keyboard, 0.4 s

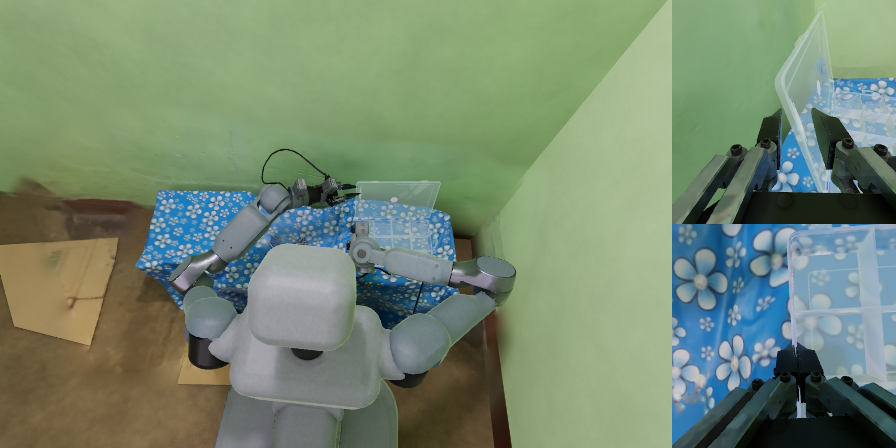R 111 1167 574, 1 86 51, 100 -1 1, 2. L 98 985 697, 92 23 30, 28 14 -95, 26. Camera 1235, 2 87 49, 100 -3 0

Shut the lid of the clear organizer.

R> d1 f1 z23 L> r6 s37 i8 e3 j3 x1
